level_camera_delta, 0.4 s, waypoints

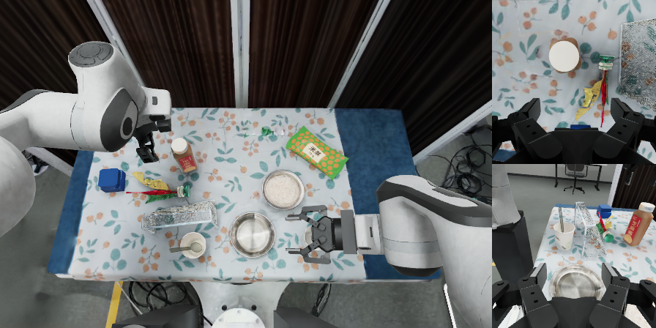R 119 713 110, -91 41 6, 3 -9 100, 66. L -242 671 342, 1 100 1, 14 1 -99, 85. Camera 880, 1 92 39, 100 -1 0

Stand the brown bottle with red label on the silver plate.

R585500509490497497519 L555507525499496501501
